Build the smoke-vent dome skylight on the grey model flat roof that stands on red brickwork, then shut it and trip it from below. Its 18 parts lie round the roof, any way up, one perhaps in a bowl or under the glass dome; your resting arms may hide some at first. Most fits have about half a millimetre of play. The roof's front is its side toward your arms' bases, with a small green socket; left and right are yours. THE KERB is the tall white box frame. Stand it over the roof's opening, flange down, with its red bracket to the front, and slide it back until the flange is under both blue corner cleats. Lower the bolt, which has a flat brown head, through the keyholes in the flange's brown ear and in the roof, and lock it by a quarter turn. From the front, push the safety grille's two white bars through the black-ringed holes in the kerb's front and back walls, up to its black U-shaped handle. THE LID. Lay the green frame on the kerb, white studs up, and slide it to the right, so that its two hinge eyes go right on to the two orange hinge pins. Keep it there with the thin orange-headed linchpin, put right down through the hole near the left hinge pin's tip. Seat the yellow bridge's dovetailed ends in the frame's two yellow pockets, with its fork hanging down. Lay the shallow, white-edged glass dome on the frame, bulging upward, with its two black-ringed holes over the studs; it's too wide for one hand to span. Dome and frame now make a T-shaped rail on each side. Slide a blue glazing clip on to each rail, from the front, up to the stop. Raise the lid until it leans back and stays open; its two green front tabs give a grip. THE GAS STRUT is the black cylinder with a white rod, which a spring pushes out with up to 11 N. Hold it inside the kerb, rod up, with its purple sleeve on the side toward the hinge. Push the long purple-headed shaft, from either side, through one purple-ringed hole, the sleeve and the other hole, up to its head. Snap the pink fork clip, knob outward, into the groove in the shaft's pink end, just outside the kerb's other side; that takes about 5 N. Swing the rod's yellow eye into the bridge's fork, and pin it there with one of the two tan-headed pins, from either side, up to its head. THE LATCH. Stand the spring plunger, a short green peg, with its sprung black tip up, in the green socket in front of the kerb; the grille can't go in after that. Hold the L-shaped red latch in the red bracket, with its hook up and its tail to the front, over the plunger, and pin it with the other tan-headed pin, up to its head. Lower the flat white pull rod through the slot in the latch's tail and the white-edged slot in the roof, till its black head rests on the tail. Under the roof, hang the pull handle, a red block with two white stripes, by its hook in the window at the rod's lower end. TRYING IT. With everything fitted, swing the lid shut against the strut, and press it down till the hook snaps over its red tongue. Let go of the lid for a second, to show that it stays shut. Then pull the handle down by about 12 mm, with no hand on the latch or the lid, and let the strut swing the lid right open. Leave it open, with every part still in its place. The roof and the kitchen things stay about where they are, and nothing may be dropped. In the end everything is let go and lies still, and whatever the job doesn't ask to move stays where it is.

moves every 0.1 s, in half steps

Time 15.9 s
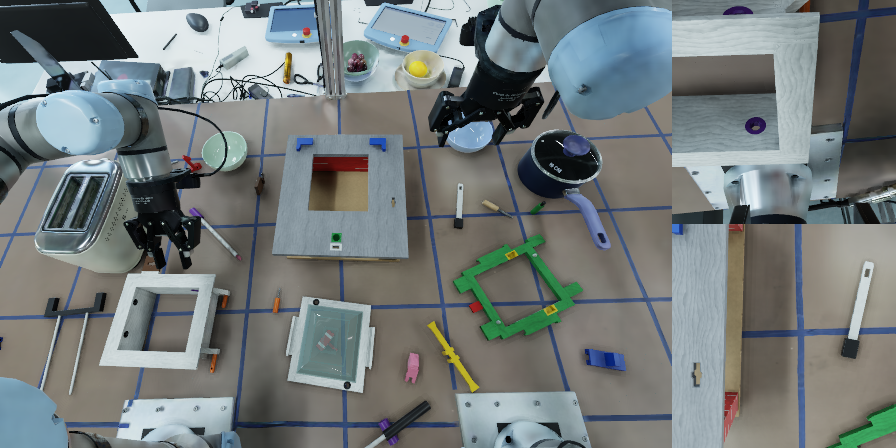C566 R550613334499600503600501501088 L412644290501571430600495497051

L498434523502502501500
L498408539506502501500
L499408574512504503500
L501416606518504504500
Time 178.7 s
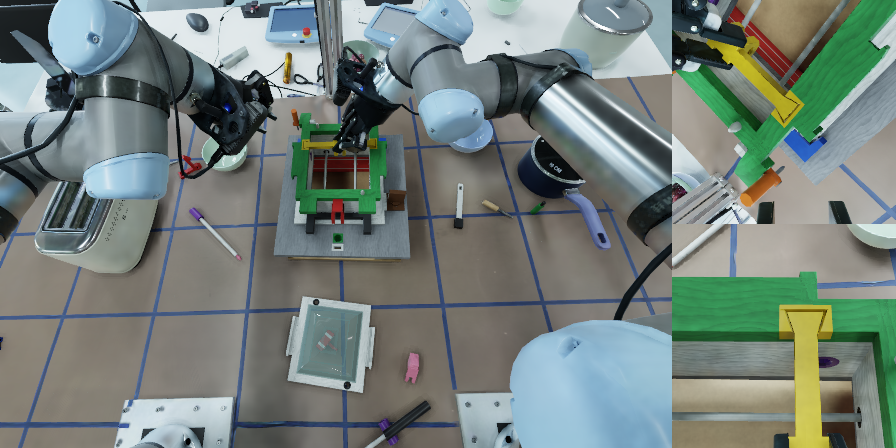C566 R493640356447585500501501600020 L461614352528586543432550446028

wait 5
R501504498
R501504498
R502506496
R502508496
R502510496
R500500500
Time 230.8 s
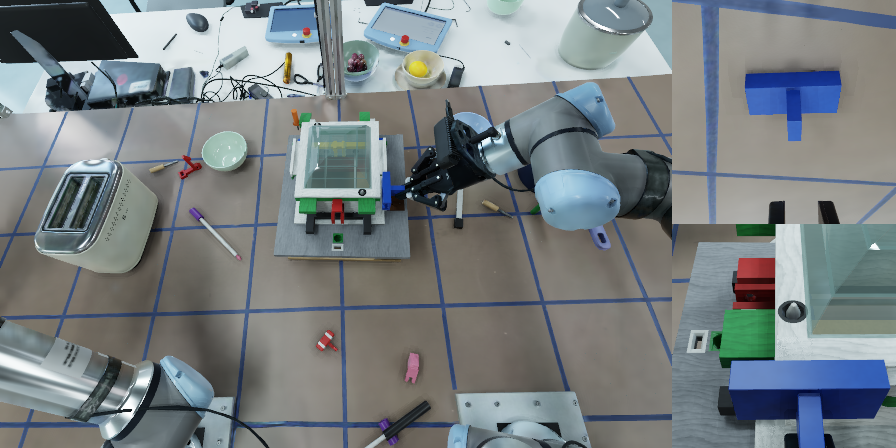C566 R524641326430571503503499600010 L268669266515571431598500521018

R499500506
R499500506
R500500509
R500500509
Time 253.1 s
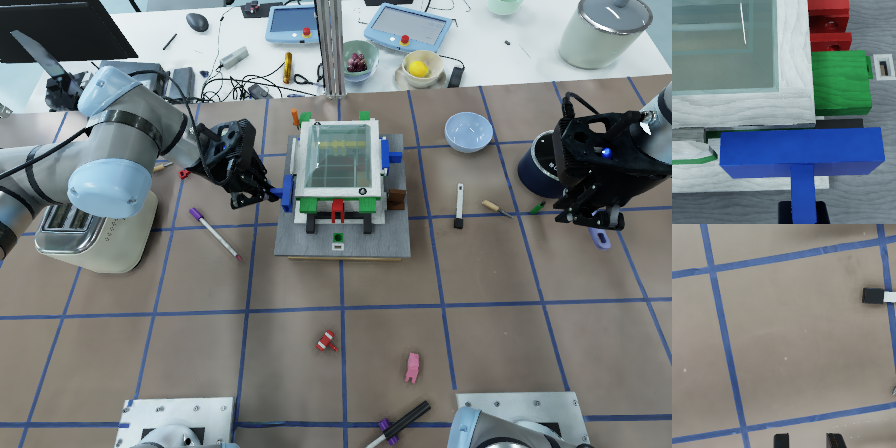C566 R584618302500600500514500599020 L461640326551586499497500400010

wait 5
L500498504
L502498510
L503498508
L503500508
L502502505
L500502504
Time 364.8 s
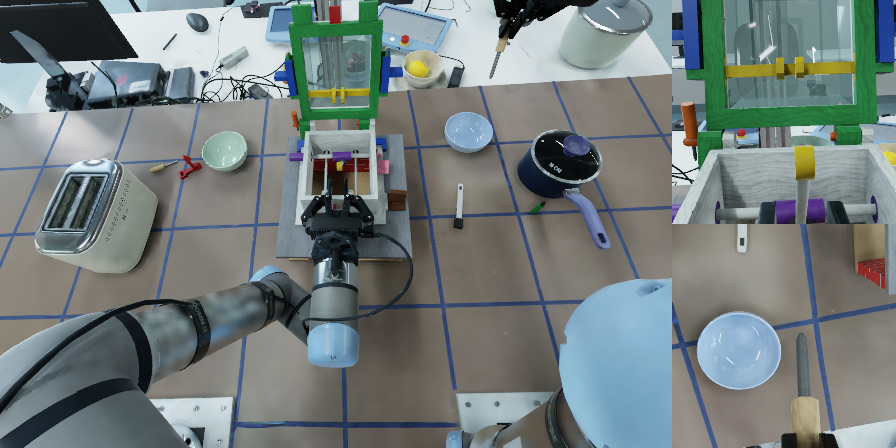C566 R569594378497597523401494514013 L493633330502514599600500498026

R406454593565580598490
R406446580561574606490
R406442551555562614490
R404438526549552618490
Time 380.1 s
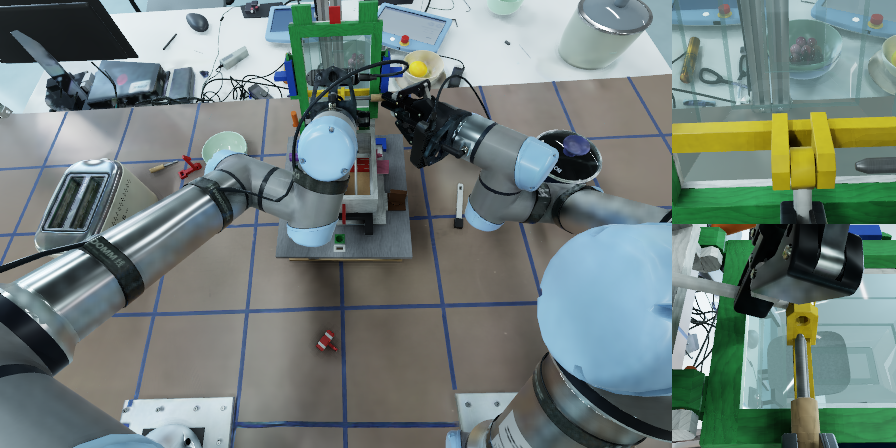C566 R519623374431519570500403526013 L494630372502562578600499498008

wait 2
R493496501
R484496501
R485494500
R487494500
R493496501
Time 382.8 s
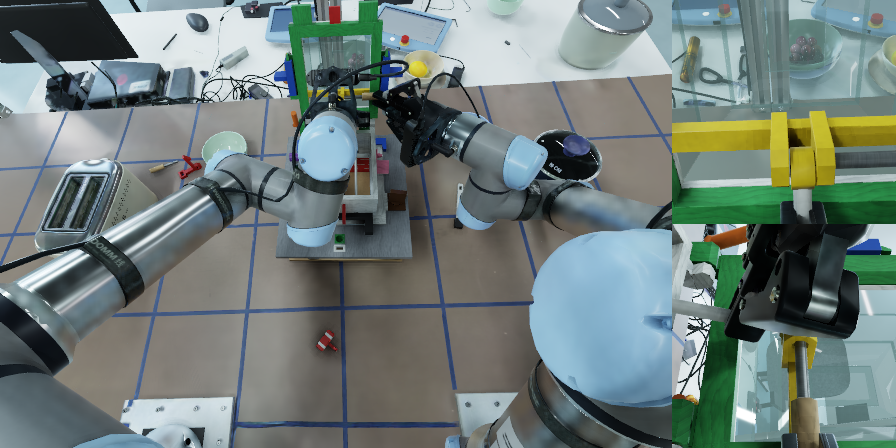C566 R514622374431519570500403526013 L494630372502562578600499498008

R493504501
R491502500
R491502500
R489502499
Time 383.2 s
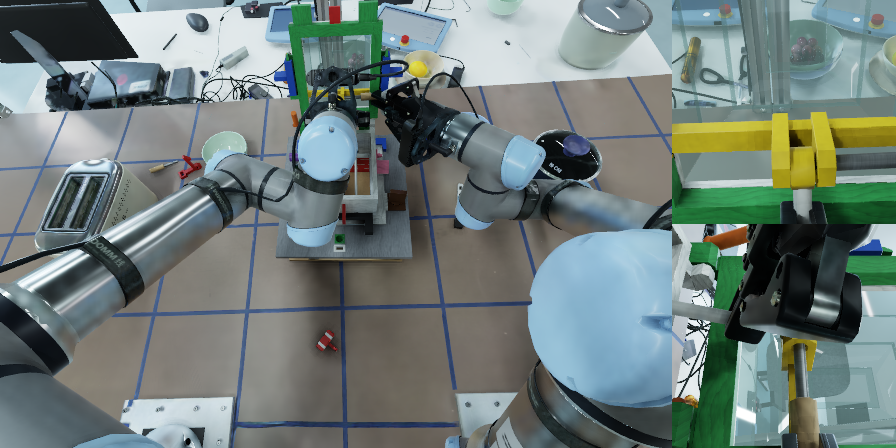C566 R513622374431519570500403526013 L494630372502562578600499498008

R489502499
R491502500
R492502498
R494502499
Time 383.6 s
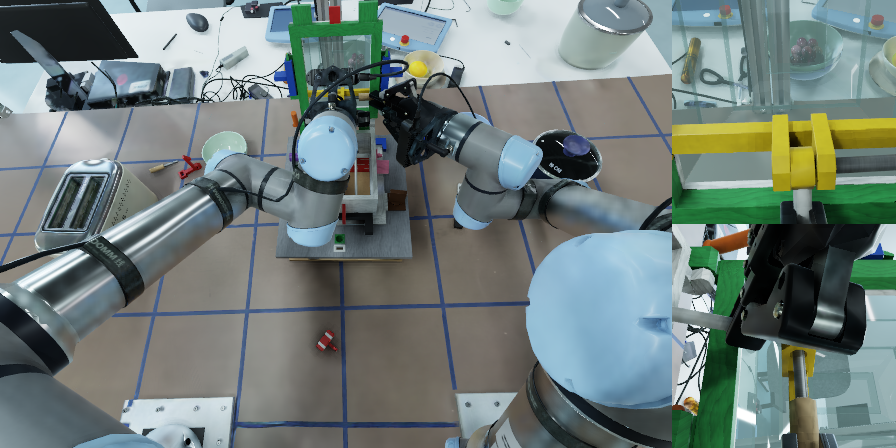C566 R512622374431519570500403526013 L494630372502562579600499498008

R496502500
R496502498
hold
hold
L503500499500502500514
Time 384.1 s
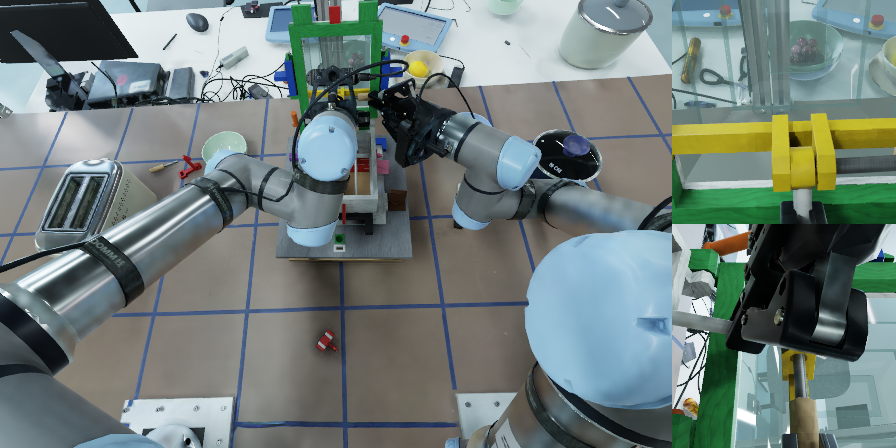C566 R512622374431519570500403526013 L494630372502562579600499498008

L501500498500502500509
L501500498500502500509
L500502500500500500509
hold
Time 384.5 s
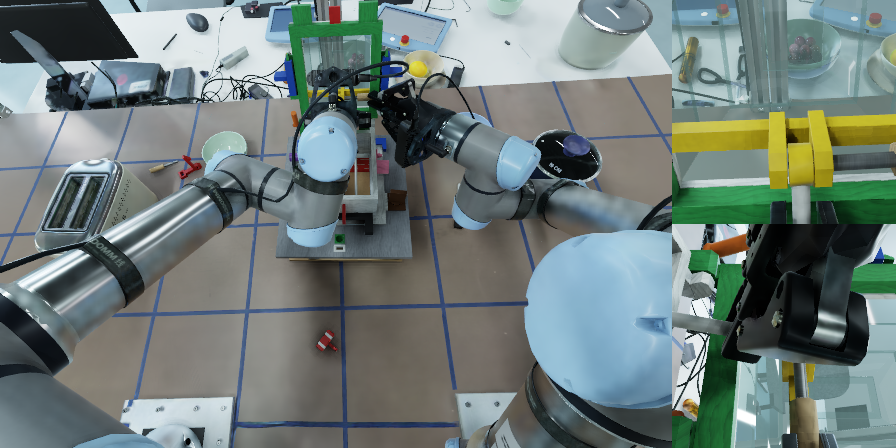C566 R511622374431519570500403526013 L494630372502562578600499497017

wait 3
R499502502
R497502501
R495500502
R493500501
R493500501
R490498502
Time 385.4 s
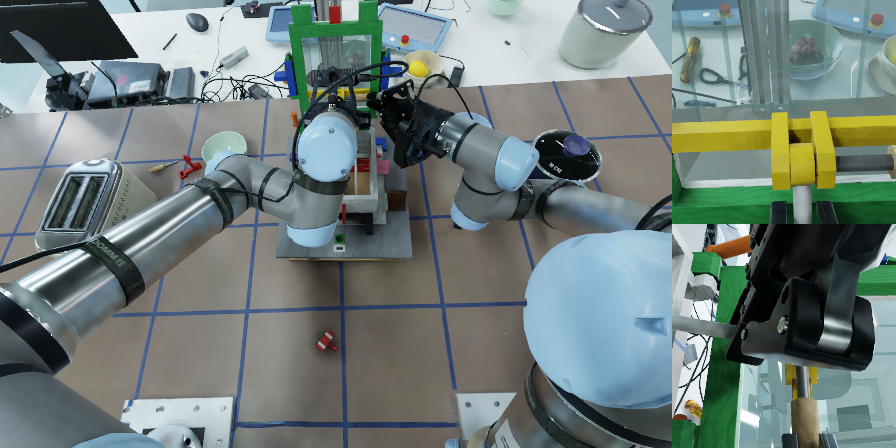C566 R511623374431519570500403526013 L494630372502562579600499498016

R493498501
R493498501
R493498501
R492498503
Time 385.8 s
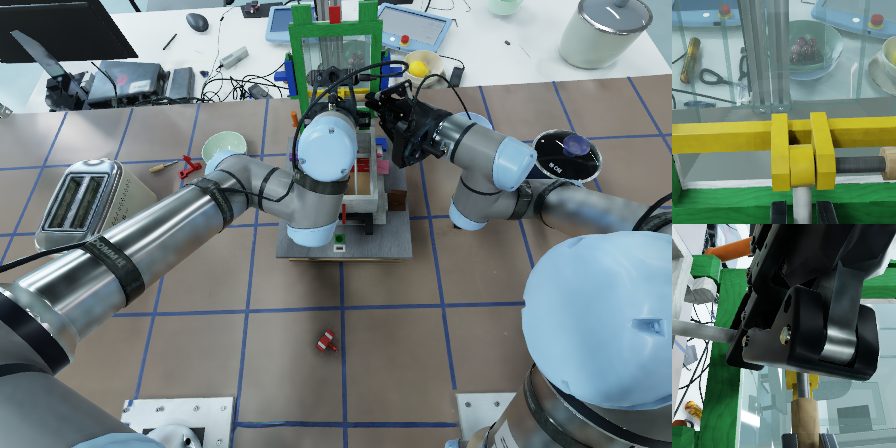C566 R510623374431519570500403526013 L494630372502562579600499498016

R490498502
R490498502
R490498502
R493498501
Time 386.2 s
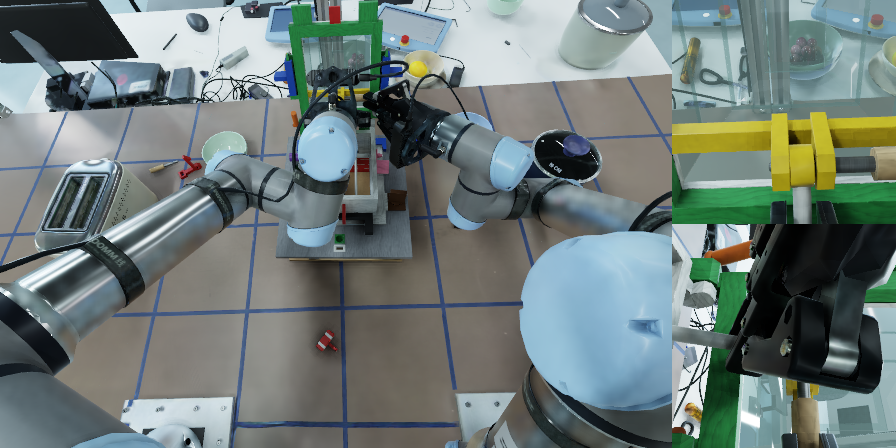C566 R509623374431519570500403526013 L494630372502562579600499498016

R493498501
R493498501
R493498501
R490496502
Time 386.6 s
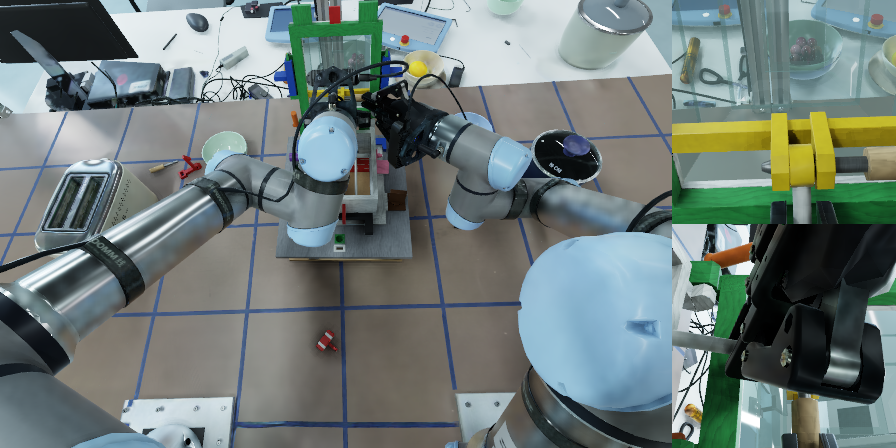C566 R508623374431519570500404526013 L494630372502562579600499498016

R490496502
R490496502
R493498501
R493498501
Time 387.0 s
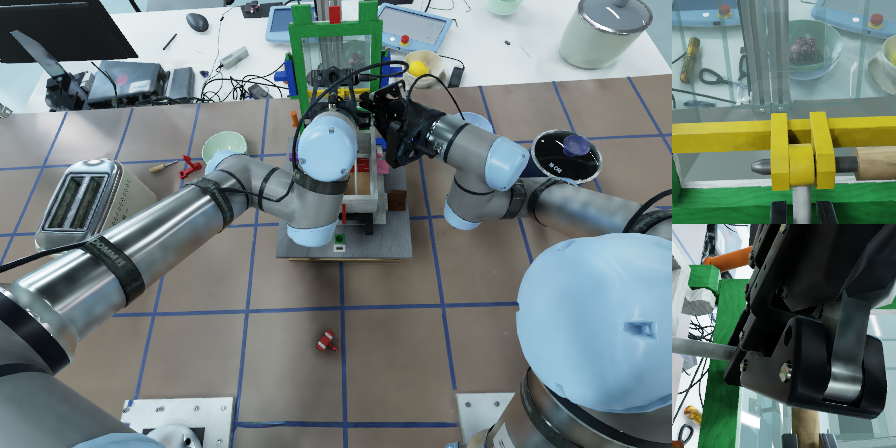C566 R507623374431519570500404526013 L494630372502562579600499498016

R493498501
R493496501
R490496502
R490496502
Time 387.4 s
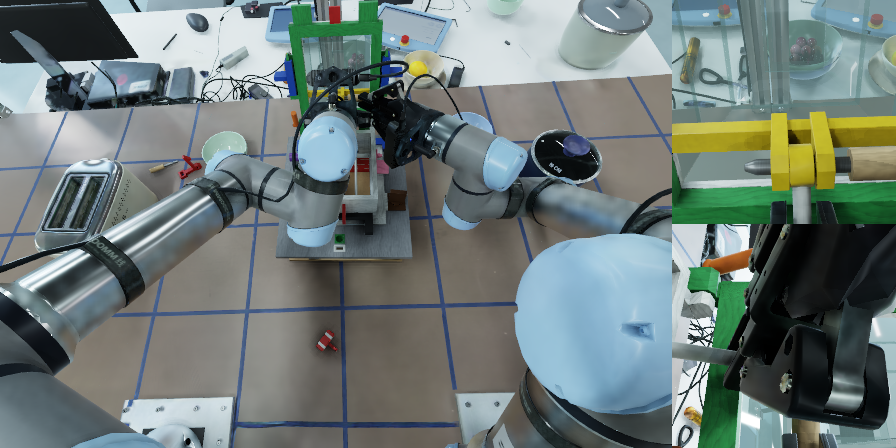C566 R506623374431519570500404526013 L494630372502562579600499498016

R490498502
R492498503
R493498501
R493496501
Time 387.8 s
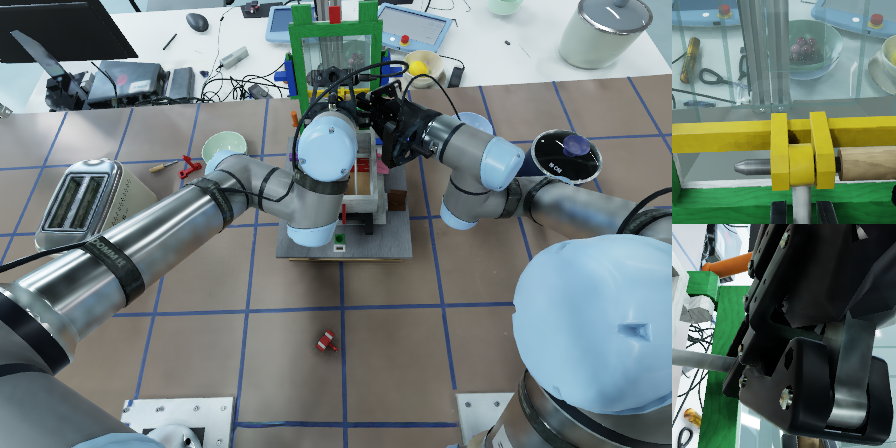C566 R505623374431519570500404526013 L494630372502562579600499498016

R493496501
R493496501
R490496502
R490498502
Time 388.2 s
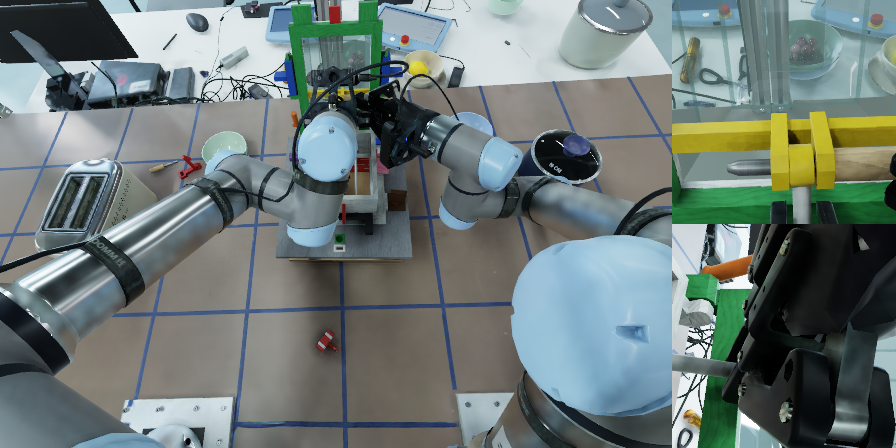C566 R505623374431519570500404526013 L494630372502562579600499498016

R492498503
R493498501
R500500500
hold
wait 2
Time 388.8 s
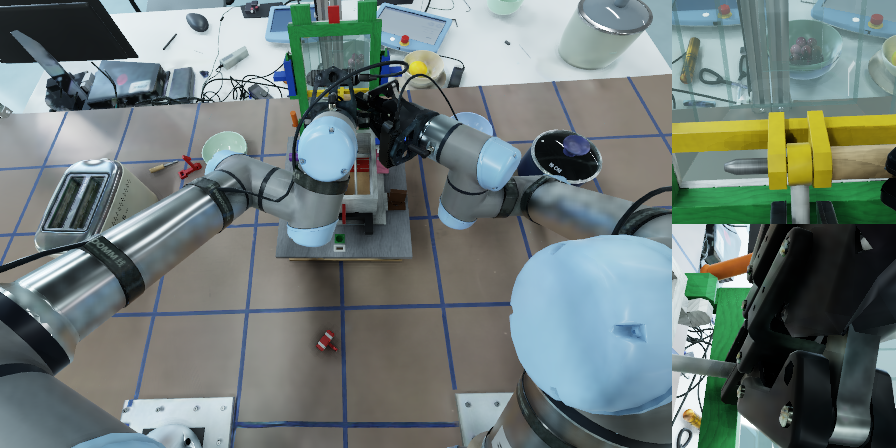C566 R504623374431519570500403526013 L494630372502562579600499498016

R503498499500500500514 L500498500500500500505
R503498499500500500510 L501498498500500500505
R503498499500500500510 L500498500500500500505
R502498501500500500510 L500500500500500500505
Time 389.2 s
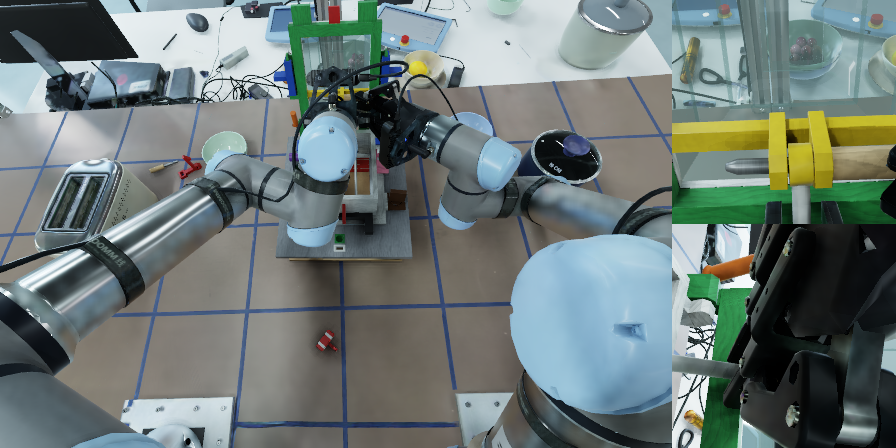C566 R504623374431519570500404526020 L494630372502562579600499498021

R513494491 L500488487
R524490478 L499478473
R541486459 L500458453
R554482446 L497444439
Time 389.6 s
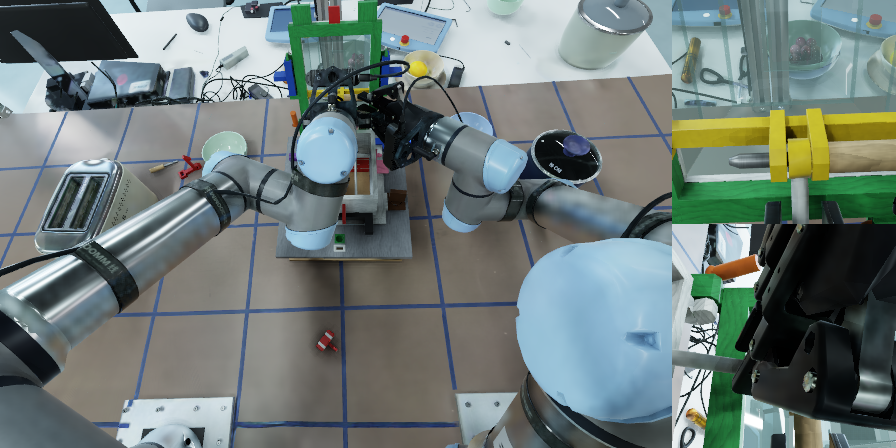C566 R506623372431519570500404527023 L494629370502562578600499498021

R576494460499508493500 L492416450498502504500
R593506481497516488500 L488394468497502505500
R617530510493526477500 L474362494494504513500
R637550533490534469500 L464334516490506517500
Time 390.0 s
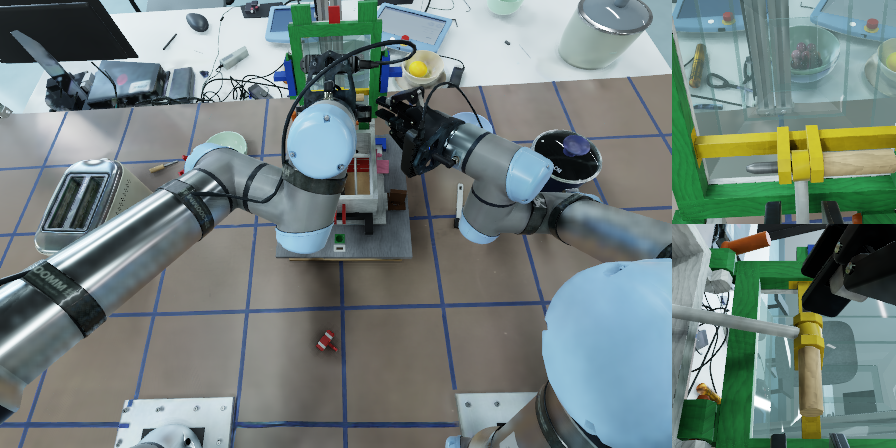C566 R517623369436523573497404528023 L493616365501563578600502497021

R660570546486540458500 L440316538486508525500
R675586551482544450500 L422306554481510531500
R690598542478544443500 L400310568476514537500
R698604530473544439500 L380318577469516543500
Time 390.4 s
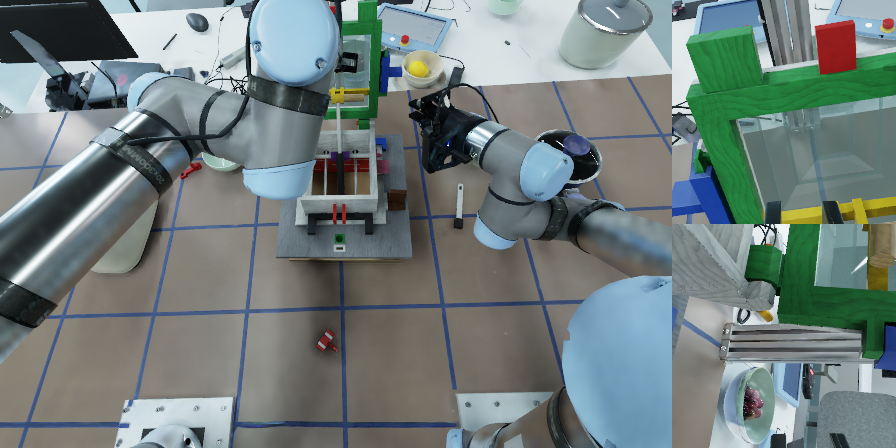C566 R537633375455539581484408536023 L484594371496568573599513492021

R703608510468540436500 L356338581463520547500
R706608494464536435500 L339362586458524549500
R704606474460532435500 L318396583450530550500
R705604457458528434500 L300424579446532550500
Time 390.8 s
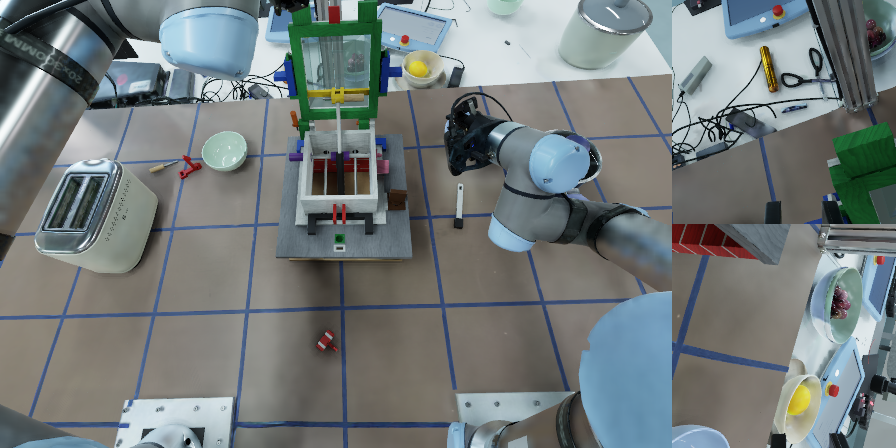C566 R559644375478557579470419550023 L469578380489577563594529482021

R701598437453524434500 L287466569441536546500
R700594421451522435500 L279500558439538542500
R694586405446516435500 L280542546439540536500
R688578394444514436500 L284572534440540529500
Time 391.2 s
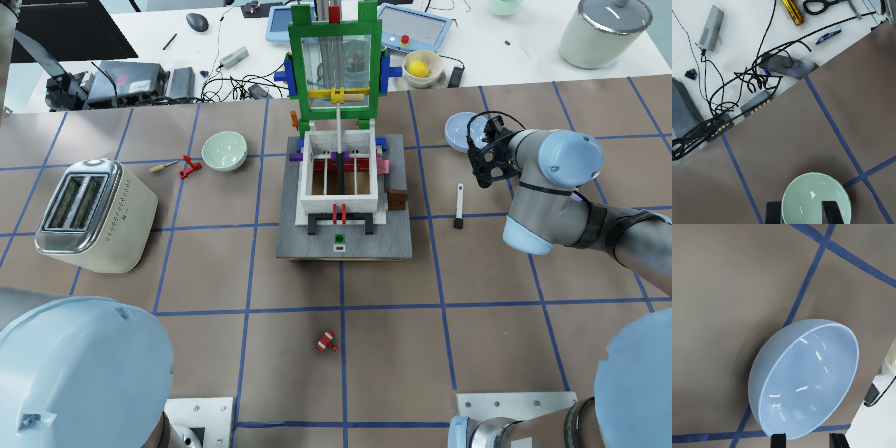C566 R586658367507575565456444570023 L440575389480588543581539457021

R672564386444510441500 L293604523442538521500
R660554383444506445500 L304626514444536516500
R639540386447504453500 L317646505448534511500
R623532392451502459500 L326662499451534506500
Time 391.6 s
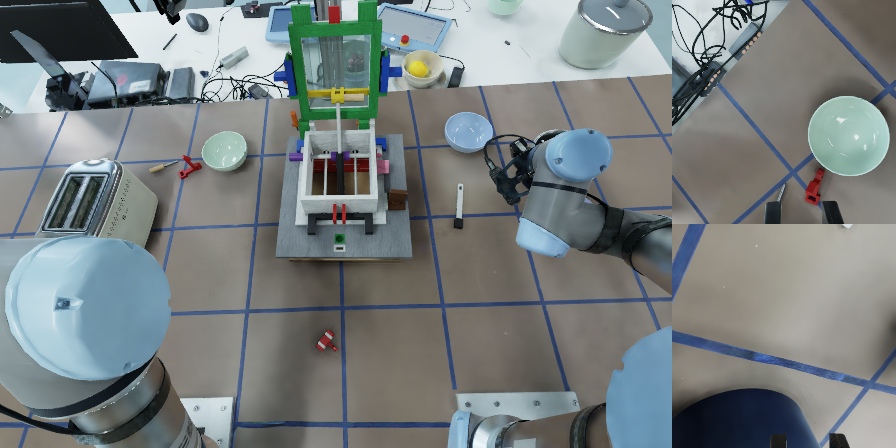C566 R605665353528584546448473581023 L416588391478594525570533437021

R602522404456500466500 L341676492454532503500
R585516416463500472500 L350688485456530499500
R567510432469500477500 L363696482461528498500
R552506445475500482500 L371702479464526497500
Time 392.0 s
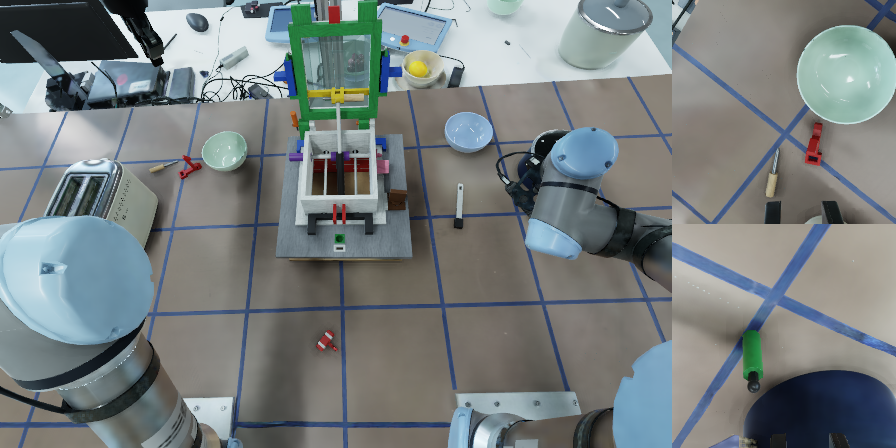C566 R616668342538587532446493584023 L398610390480597510561521424021

R535502463484500488500 L385708477468524494500
R522500477490500493500 L394712477470522493500
R512500488495500496500 L409708478475518493500
R507498494 L422702479479516493500
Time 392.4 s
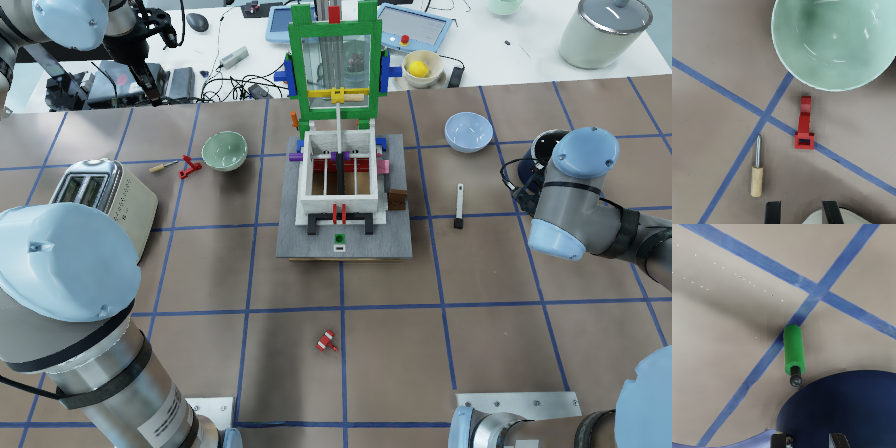C566 R619668339542587527446500584023 L385634387482598499554509416021

R504498497 L437684479483514494500
L449668483485512493500
L461646484489508495500
L470628488491506496500
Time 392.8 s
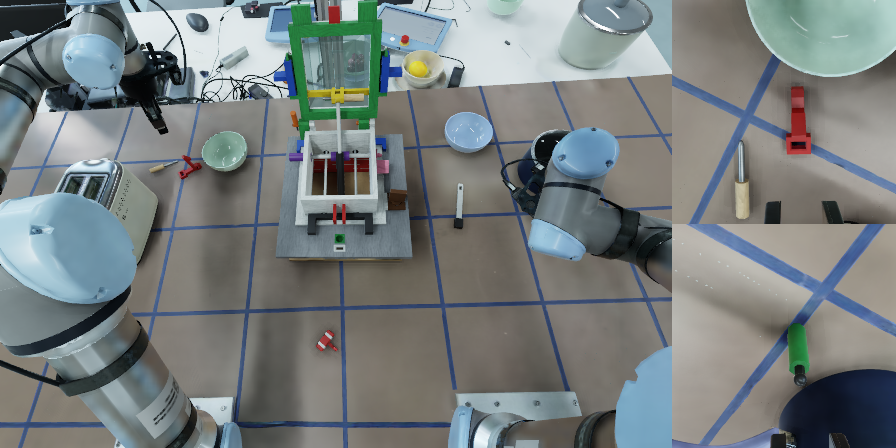C566 R620668339542587527446500584023 L379654385485599494550502413021

L480602491495504497500
L485582493
L491556496
L495536497
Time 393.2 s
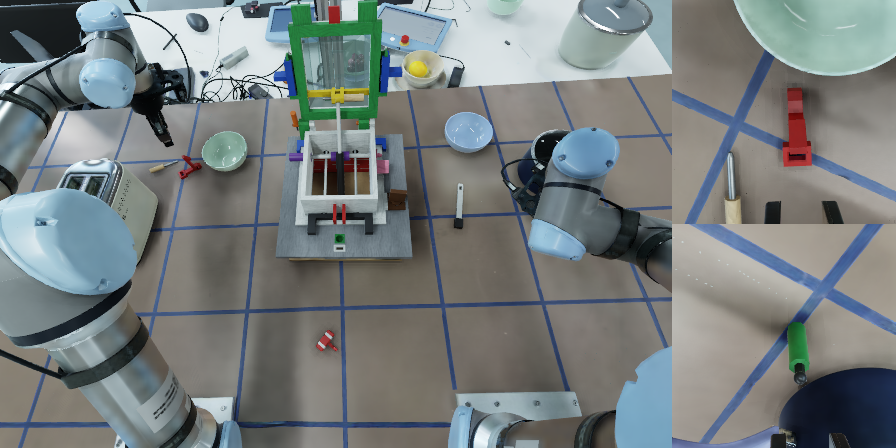C566 R620668339542587527446500584023 L377664384485599492549501413021

L496522498
L498514499
L498508499
hold
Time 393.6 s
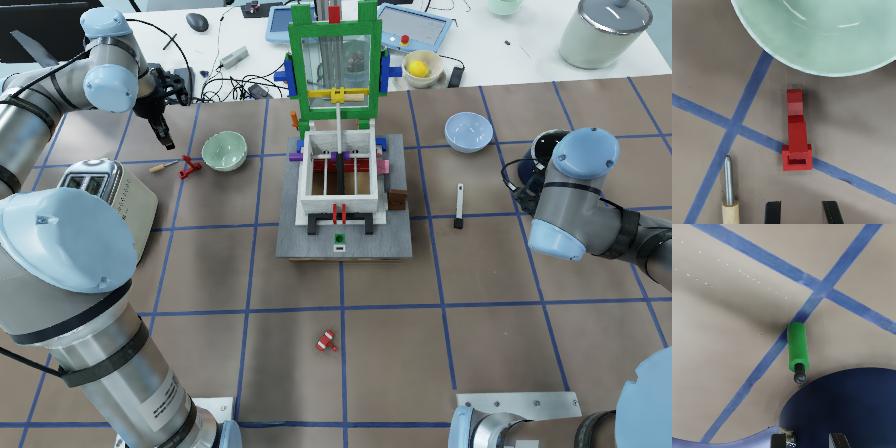C566 R620668339542586527446500584023 L376667384485599492549500413021

hold
hold
hold
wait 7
R502516501500498500510
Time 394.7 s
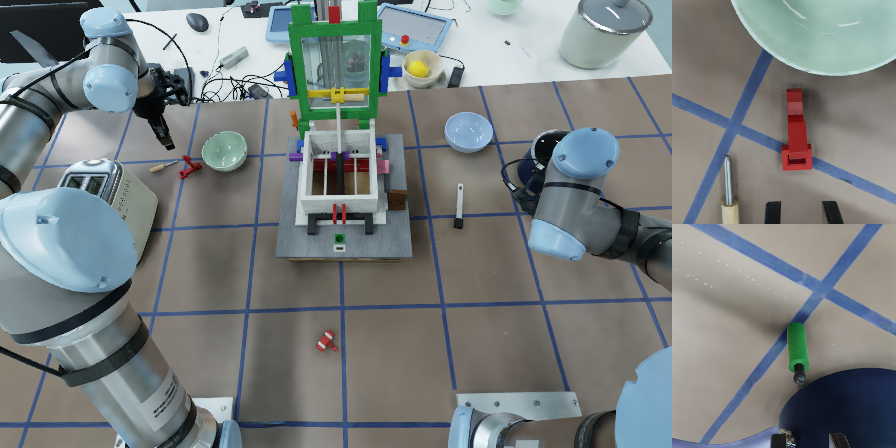C566 R620668339542587527446500584023 L376667384485599492549500413021

R502532501500498500510
R503562504500498500510
R505584503500496500510
R505596503
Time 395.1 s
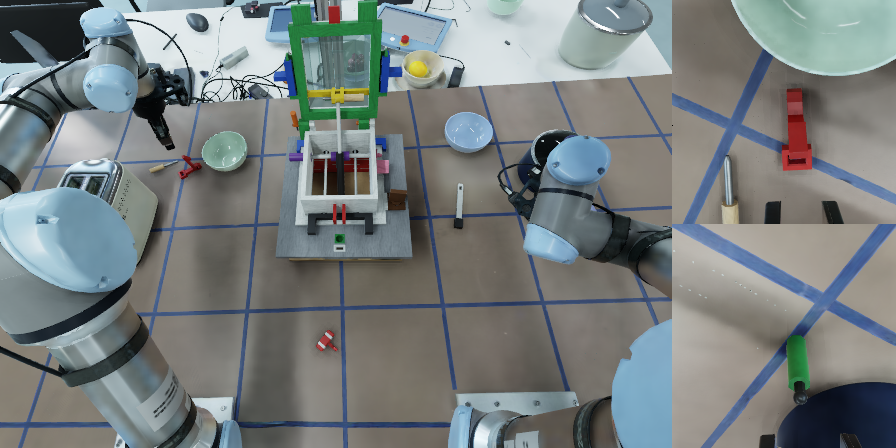C566 R620674339542587527445500584033 L376667384485599492549500413021

R505600503
R513594506
R517586510
R521570512
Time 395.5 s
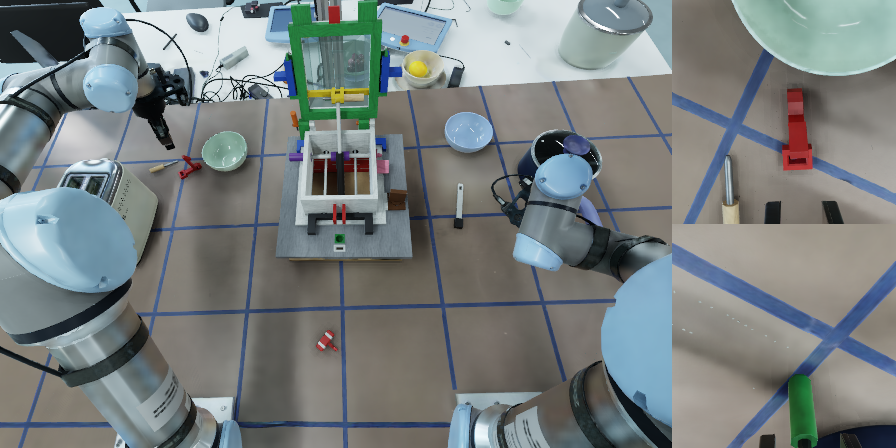C566 R621685340542587528445500583033 L376666384485599492549500413021

R521558512
R515540509
R512524508
R508512506
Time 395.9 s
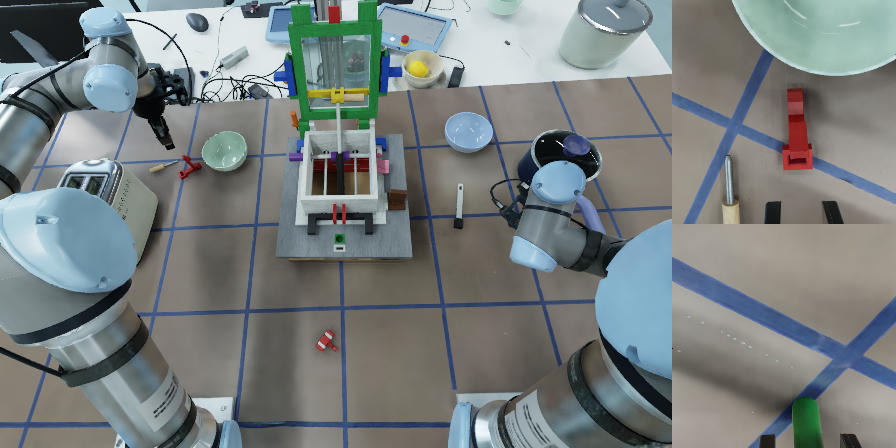C566 R623691341542587528444500583033 L376666384485599492549500413021

R505504504
hold
hold
hold
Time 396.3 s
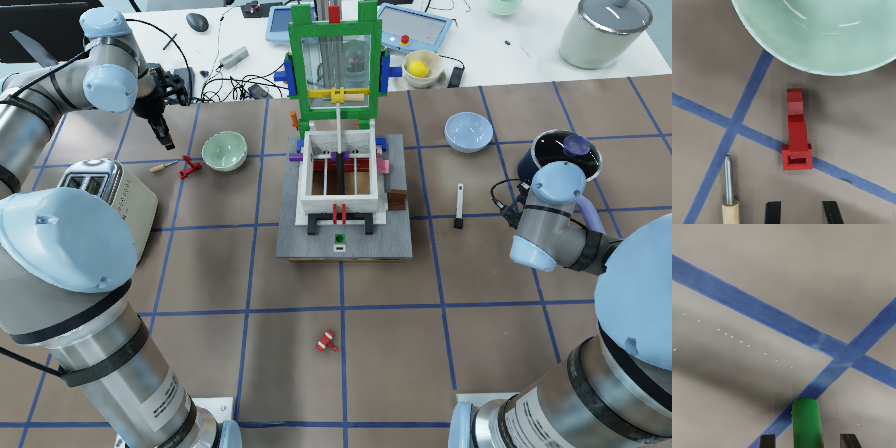C566 R624691341542587528444500583033 L376666384485599492549500413021

hold
hold
R498498499498498499468
R498498499498498499468
R498498499500498500468
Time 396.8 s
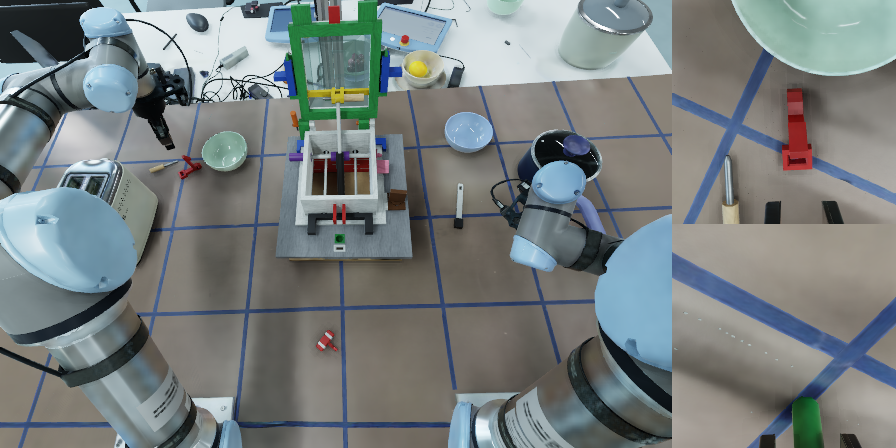C566 R624691341542587528444500583026 L376666384485599492549500413021

hold
R498500499500500500481
R498500499500500500487
R498502499500500500487
R498502499500500500487
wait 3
R501484498
R501468498
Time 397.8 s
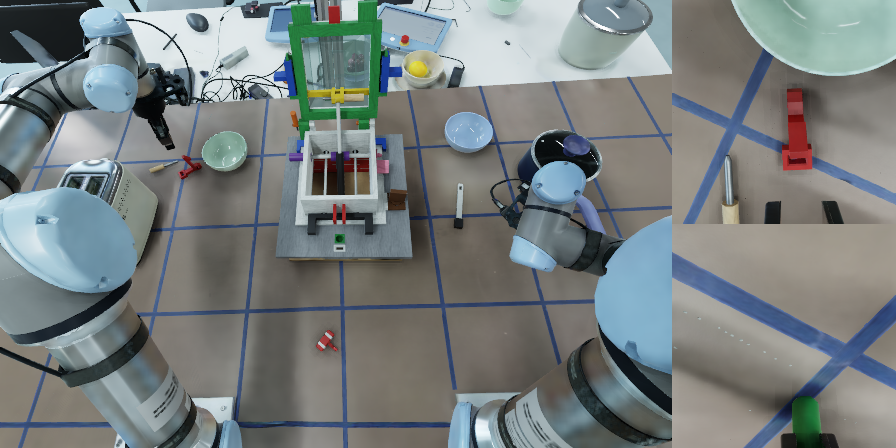C566 R623691341542586528444500583014 L376666384485599492549500413021

R500442500
R502418501
R493398506
R482384509500496500490
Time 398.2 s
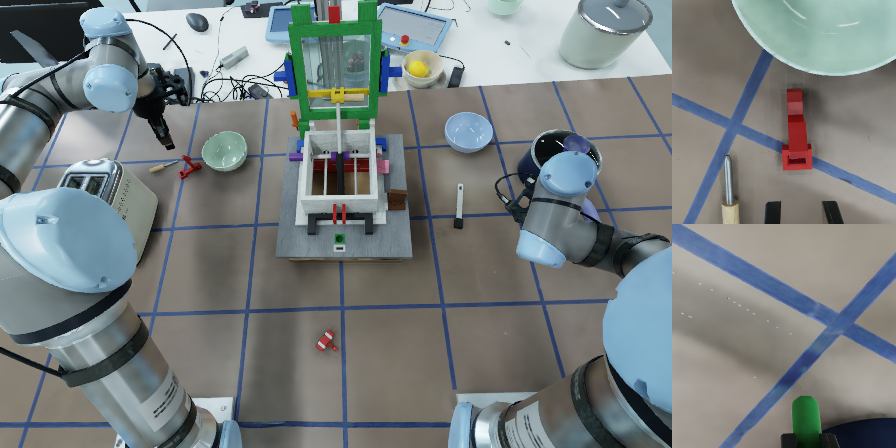C566 R623682341542587528444501583014 L376666384485599492549500413021

R457368516500492500490
R433354520500486500490
R403342523500482500490
R381334524500476500490
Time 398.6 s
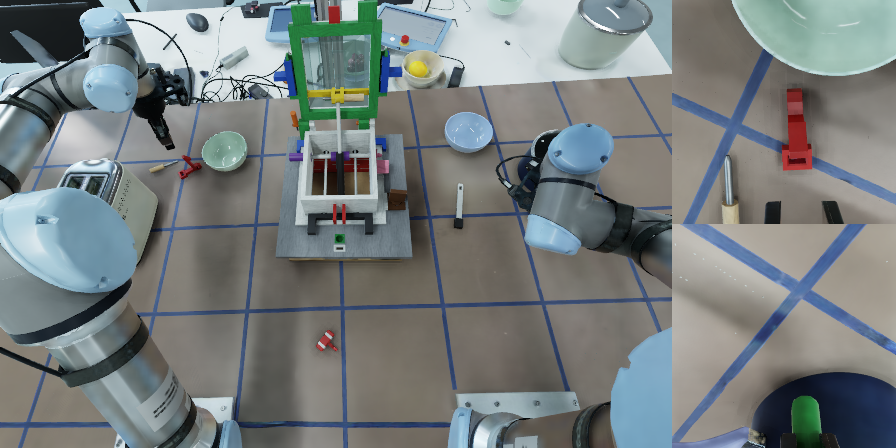C566 R616666343540587530440501580014 L376666384485599492549500413021

R357336522500472500490
R341340519500470500490
R327350512500468500490
R317358505500466500490
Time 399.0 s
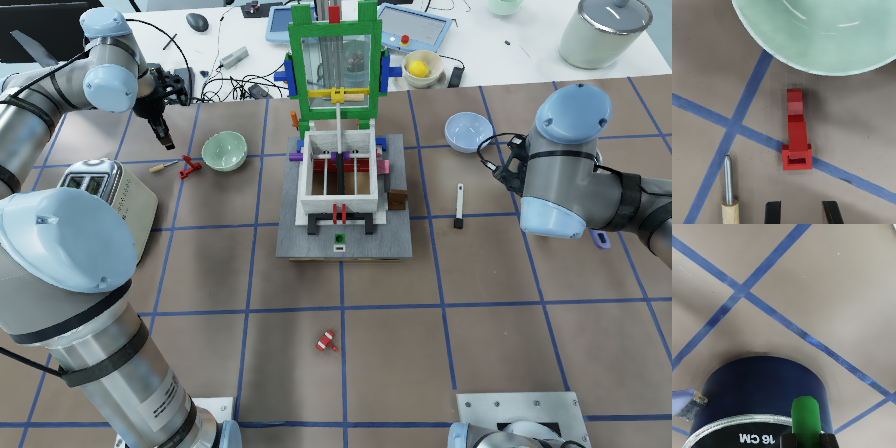C566 R598648346536587534430501572014 L376666384485599492549500413021

R308368496500464500490
R302378489502462501490
R295390480502460501490
R292400469502460501490
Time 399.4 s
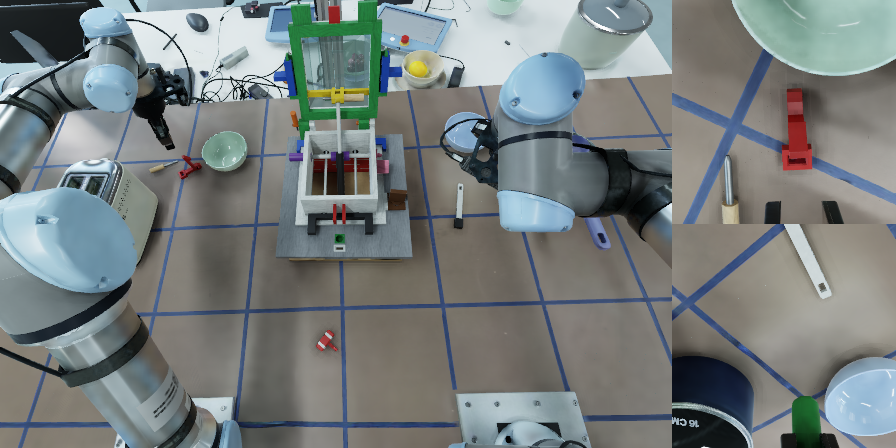C566 R574633345530587539420501560014 L376666384485599492549500413021

R288416459500458500490
R286428447500458500490
R285444435500456500490
R286458425500456500490
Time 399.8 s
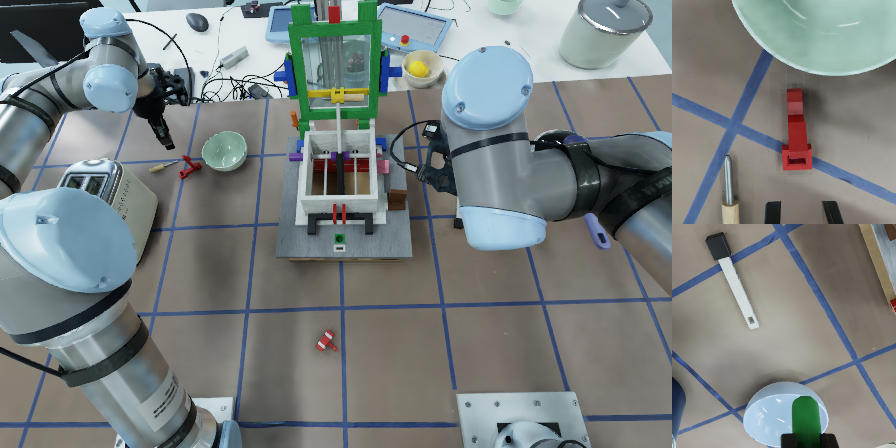C566 R552625341524587543412501547014 L376666384485599492549500413021

R290478411500456500490
R292492401502456501490
R299514391502456501490
R308532382502456501490
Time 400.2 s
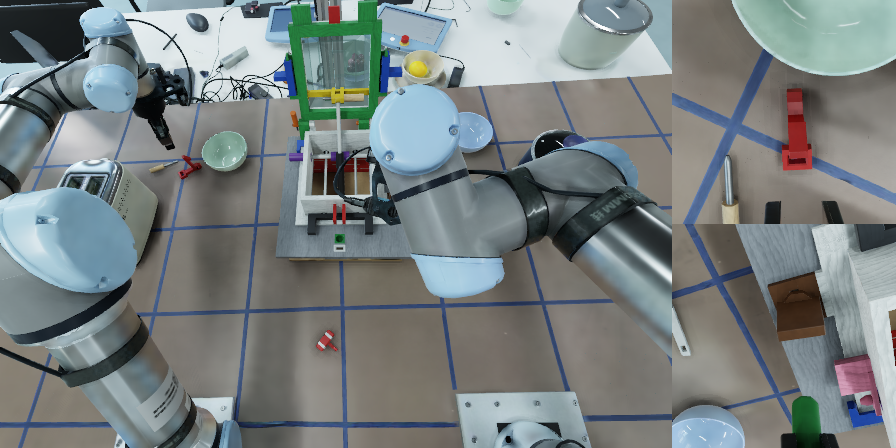C566 R523623328514587548404500528014 L376666384485599492549500413021

R324556381500458500490
R337574380500460500490
R364586390500466500490
R384594399500470500490
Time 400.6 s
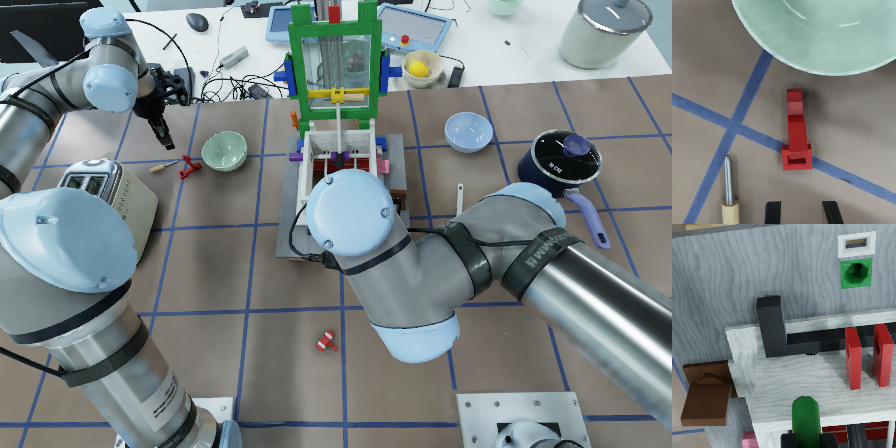C566 R503631315506587550401500512014 L376666384485599492549500413021

R414594420500476500490
R434594438500482500490
R458586472500488500490
R476580500500492500490
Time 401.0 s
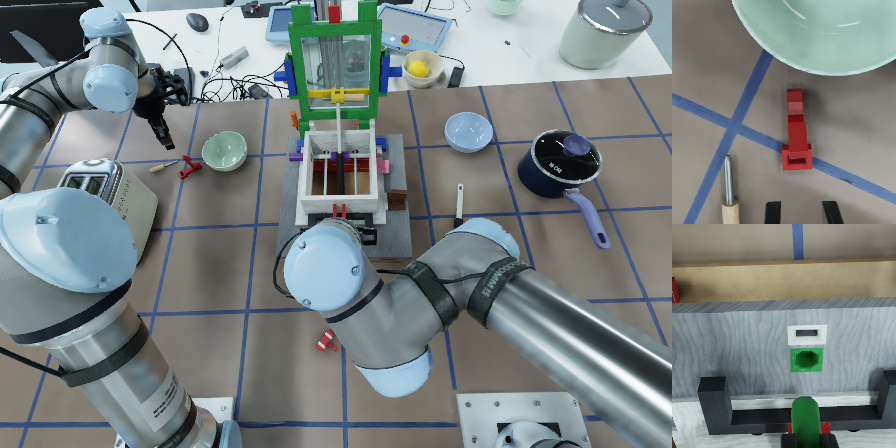C566 R494642307502587550400500504014 L376666384485599492549500413021

R488566516
R494554526
R499536522
R500524515
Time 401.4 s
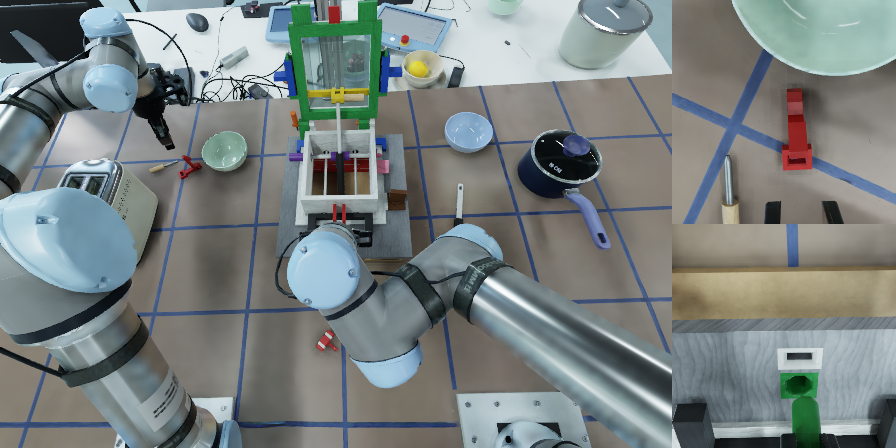C566 R493649309501586550400500502014 L376666384485599492549500413021

R500514509
R500508504
R501504503
hold
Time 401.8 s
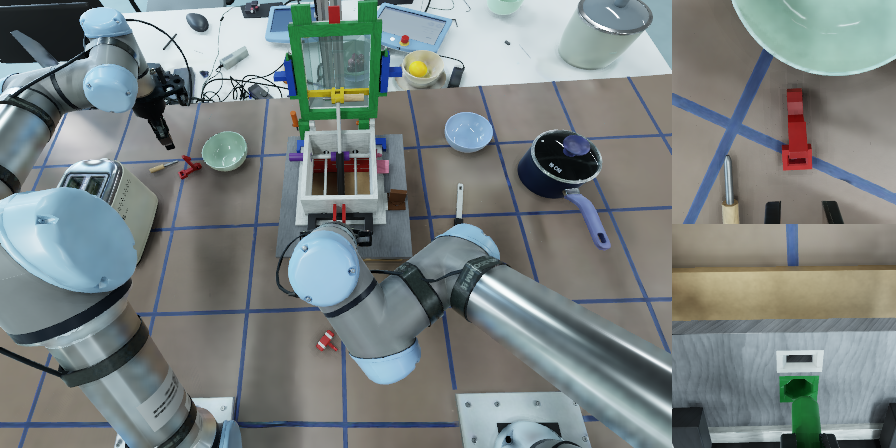C566 R493650310501587550400500502014 L376666384485599492549500413021

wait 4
R501508503
R504516506502500496490
R504516506
R503512504
R501506503
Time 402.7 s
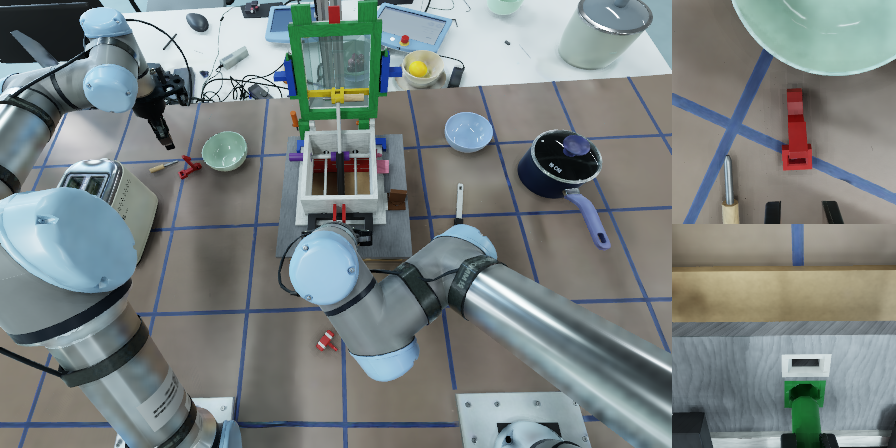C566 R493652311502586550400501502014 L376666384485599492549500413021

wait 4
R498502499
R500504500
R500506500
R500508500
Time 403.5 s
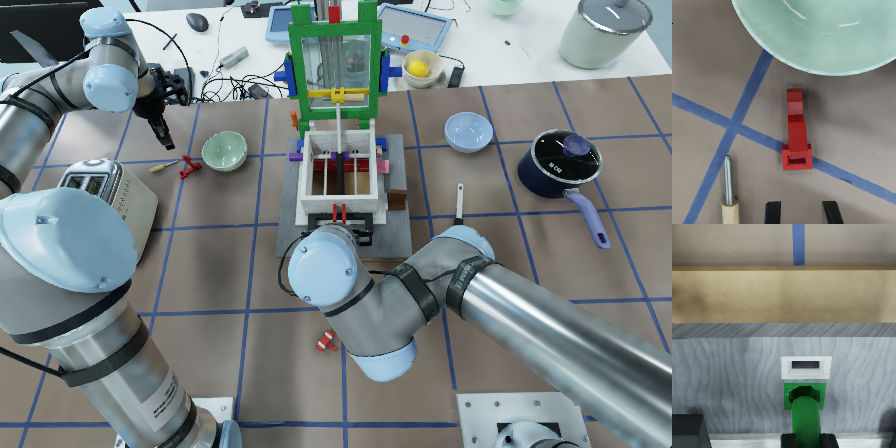C566 R493653311502586551400502502014 L376666384485599492549500413021

R501508498
R501508498
R501508498
R500508500
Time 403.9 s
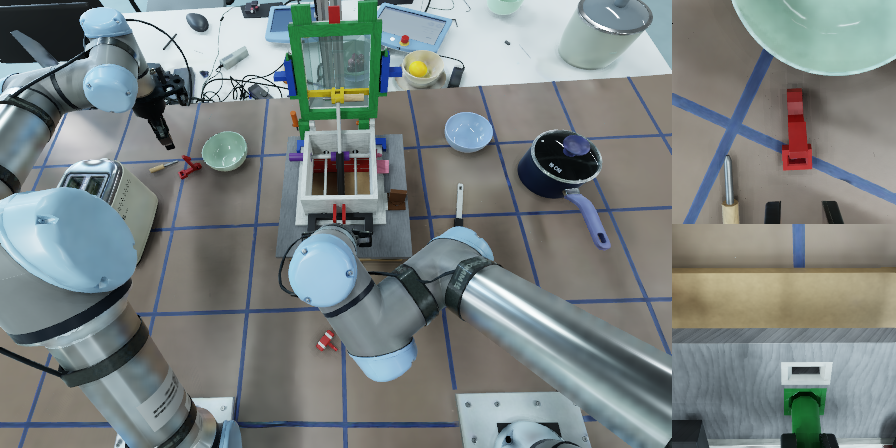C566 R493653311502586551400502502014 L376666384485599492549500413021

R500508500
R500508500
R500510500
R501510498
